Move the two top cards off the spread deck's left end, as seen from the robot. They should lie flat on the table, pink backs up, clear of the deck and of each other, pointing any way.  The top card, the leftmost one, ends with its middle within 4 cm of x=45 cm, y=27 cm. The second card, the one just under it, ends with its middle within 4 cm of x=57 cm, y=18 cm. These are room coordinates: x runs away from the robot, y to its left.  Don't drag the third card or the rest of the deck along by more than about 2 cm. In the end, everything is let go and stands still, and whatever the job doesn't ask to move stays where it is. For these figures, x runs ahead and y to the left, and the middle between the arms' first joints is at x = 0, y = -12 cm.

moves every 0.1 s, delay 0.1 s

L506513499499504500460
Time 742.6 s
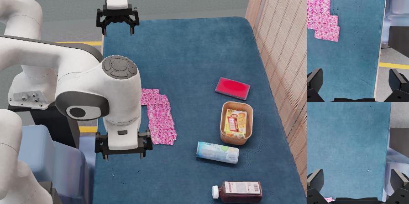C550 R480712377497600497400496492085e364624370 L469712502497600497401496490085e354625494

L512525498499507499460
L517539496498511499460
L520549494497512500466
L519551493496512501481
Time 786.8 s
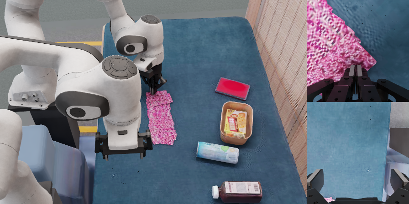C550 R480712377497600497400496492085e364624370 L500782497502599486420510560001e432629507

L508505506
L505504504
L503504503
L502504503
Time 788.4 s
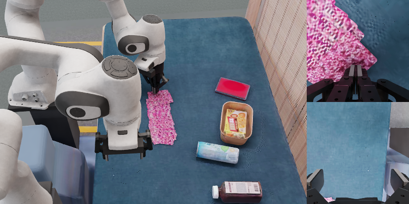C550 R480712377497600497400496492085e364624370 L502783497504599487420511560001e433630507

L469505494
L466505493499500503499
L466505493499500504499
L463505493499500505499
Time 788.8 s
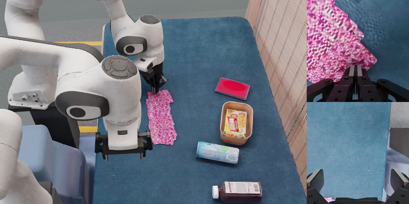C550 R480712377497600497400496492085e364624370 L501783497506599487421512560001e432630507

L461505492499500505499
L460505492499500505499
L460505493498500505499
L462505494498500505499
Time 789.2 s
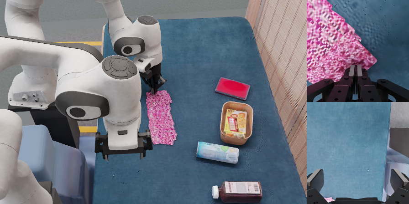C550 R480712377497600497400496492085e364624370 L499783496506599488421513560001e432629506

L465505495498500505499
L468505496499500505499
L469505496499501505499
L469505496499501505499
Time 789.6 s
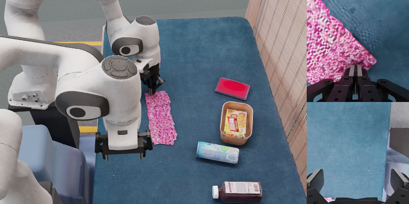C550 R480712377497600497400496492085e364624370 L498783496506599487420513559001e431629506

L469505496499501505499
L469505496499501505499
L469505496499501505499
L466505496499501505499
L463505495499501505499
L463505495499501505499
L461505494499501506499
L460504494499501506499
L460504495499500506499
